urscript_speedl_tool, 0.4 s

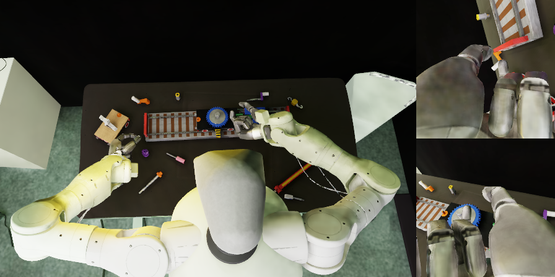R 92 1105 494, -52 11 85, 67 -57 48, 33, tips -33 -75 200, -29 -113 200, -15 -76 99, 4 -80 92, 22 -87 79. L -299 1184 410, 64 46 62, -72 63 28, 20, tips -32 89 193, -31 116 192, -12 79 97, 5 80 91, 24 86 80. Camera 1301, -1 95 32, 100 1 0

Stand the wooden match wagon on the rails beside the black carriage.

speedl(in_tool([0.000, 0.000, 0.000, 0.00, 0.00, 0.00]), a=5) # right
rq_move(163) # right
set_thumb([0.000, 0.000, 0.000]) # right
set_index([0.000, 0.000, 0.000]) # right
set_middle([0.000, 0.000, 0.000]) # right
set_ring([0.000, 0.000, 0.000]) # right
set_little([0.000, 0.000, 0.000]) # right
speedl(in_tool([-0.016, 0.040, -0.032, -0.08, 0.01, 0.14]), a=5) # left
rq_move(179) # left
set_thumb([-0.005, -0.009, 0.004]) # left
set_index([-0.003, 0.009, 0.004]) # left
set_middle([0.000, 0.000, 0.000]) # left
set_ring([0.000, 0.000, 0.000]) # left
set_little([0.000, 0.000, 0.000]) # left
